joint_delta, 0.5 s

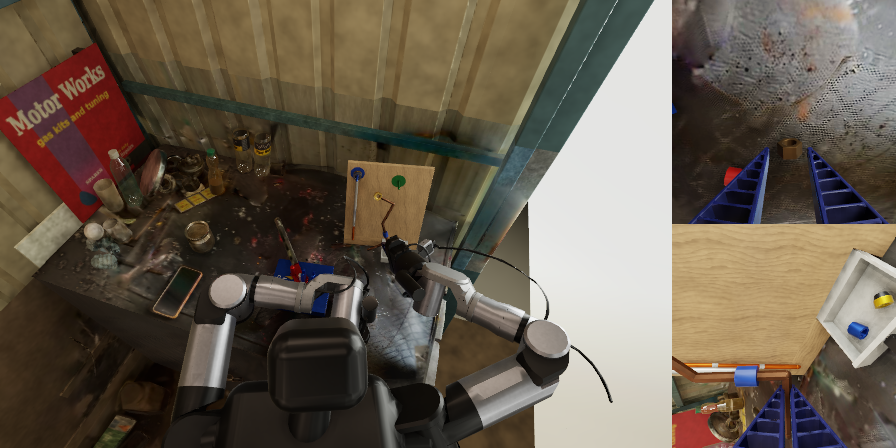R joints -67 -93 62 -124 -35 35 64, 531 -237 125, 86 17 -47, -43 -25 -87, 7. L joints -108 22 -73 -98 90 84 17, 278 -106 21, 15 -8 -98, -50 -87 0, 35. Camera -115 -40 1040, 63 -4 -78, -6 -100 0

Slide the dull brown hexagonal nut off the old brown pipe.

R595566449458745642712493 L479584526434472503487491
